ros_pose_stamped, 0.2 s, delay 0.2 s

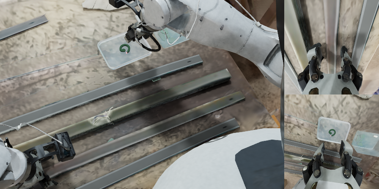R 577 -84 116, 39 13 -91, 31 -95 0, 50. L 289 277 12, 2 -34 -94, -100 -5 0, 58. Camera 70 195 859, 37 -27 -89, -39 -91 11
right_pose: {position: {x: 0.5766, y: -0.0841, z: 0.1156}, orientation: {x: -0.966, y: -0.154, z: -0.207, w: 0.034}}
right_gripper: {position: 0.0501}
left_pose: {position: {x: 0.2885, y: 0.2774, z: 0.0122}, orientation: {x: 0.714, y: -0.679, z: 0.125, w: 0.118}}
left_gripper: {position: 0.0576}

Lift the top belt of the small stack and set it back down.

right_pose: {position: {x: 0.5412, y: -0.0617, z: 0.1160}, orientation: {x: -0.953, y: -0.222, z: -0.201, w: 0.046}}
right_gripper: {position: 0.0502}
left_pose: {position: {x: 0.2893, y: 0.2786, z: 0.0104}, orientation: {x: 0.715, y: -0.678, z: 0.124, w: 0.119}}
left_gripper: {position: 0.0391}
